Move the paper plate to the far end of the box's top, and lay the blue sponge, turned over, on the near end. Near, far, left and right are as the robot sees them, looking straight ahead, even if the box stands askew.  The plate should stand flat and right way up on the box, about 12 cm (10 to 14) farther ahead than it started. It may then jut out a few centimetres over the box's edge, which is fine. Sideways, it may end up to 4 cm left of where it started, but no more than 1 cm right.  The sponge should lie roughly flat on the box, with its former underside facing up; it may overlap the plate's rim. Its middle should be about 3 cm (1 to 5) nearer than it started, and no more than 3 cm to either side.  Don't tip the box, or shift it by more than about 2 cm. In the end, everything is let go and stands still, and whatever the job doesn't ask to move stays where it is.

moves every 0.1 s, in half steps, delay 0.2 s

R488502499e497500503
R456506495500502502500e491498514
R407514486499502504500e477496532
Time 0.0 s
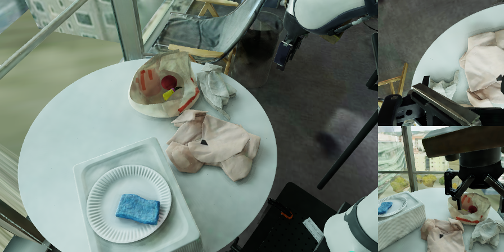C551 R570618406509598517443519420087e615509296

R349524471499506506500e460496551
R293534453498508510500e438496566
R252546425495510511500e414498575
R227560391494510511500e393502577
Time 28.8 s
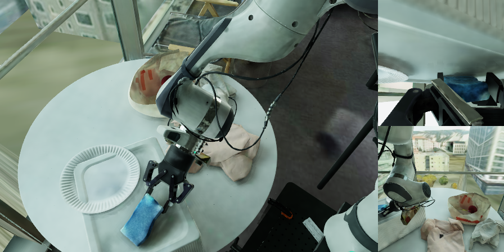C551 R478672319454554430584500445055e569537351

R502498502
R499496504
R499496504
R499496504
R499498504500502500532
R499498504500502500532
R500496502500502500532
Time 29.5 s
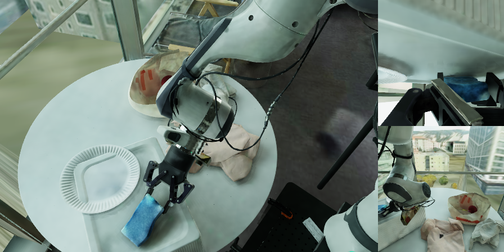C551 R478672319454555430584500445055e569537351

R498492502498500500525
R500470508498500502516
R506448518498500502507e534468487
R516414528e550444466
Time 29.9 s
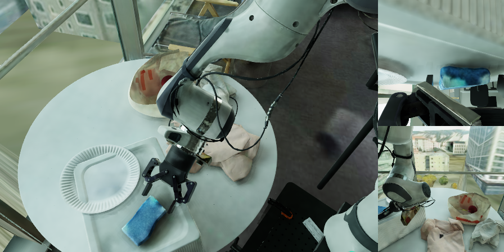C551 R478672320454555430584500445083e570536351

R523386534
R529372535
R532370532
R525404516
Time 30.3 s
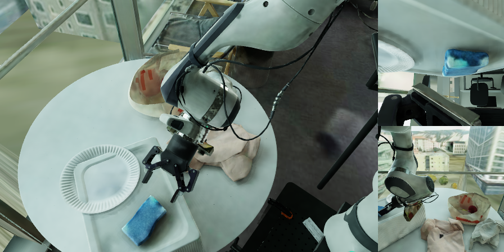C551 R480663325453555431584502445087e575531348

R516440501
R508468490495500495500
R503484484493500496500
R499488485492500498500
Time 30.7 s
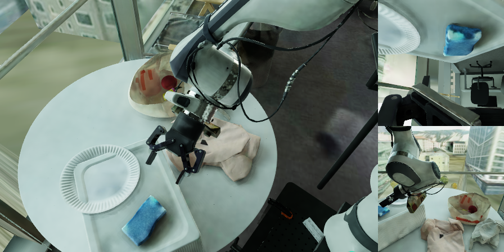C551 R483651330453556432583503445087e581522339

R494488489492500498500
R493486494494500501500
R492488498
R491492502
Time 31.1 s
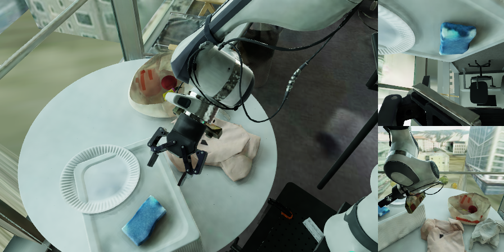C551 R484650328454556431584501445087e581521337

R493494505
R493496503
R496498501
hold
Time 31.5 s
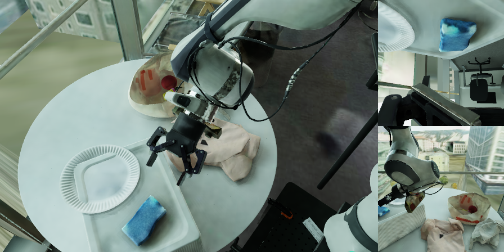C551 R484649328454555430584500445087e582521338

hold
hold
hold
hold
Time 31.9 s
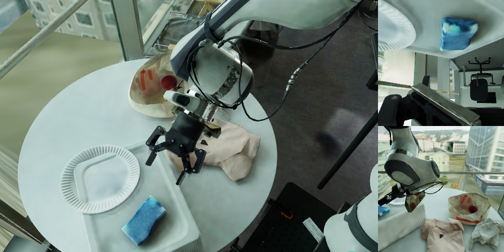C551 R483648328454554430584500445087e582521338

hold
hold
hold
hold
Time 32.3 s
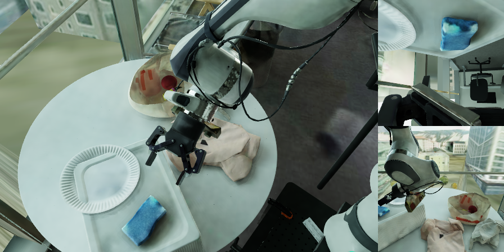C551 R483648328454554430584500445087e582521338

hold
hold
hold
hold
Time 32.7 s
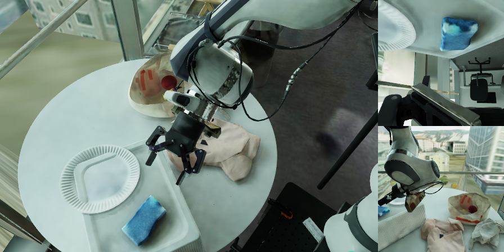C551 R483648328454554430584500445087e582521338

done
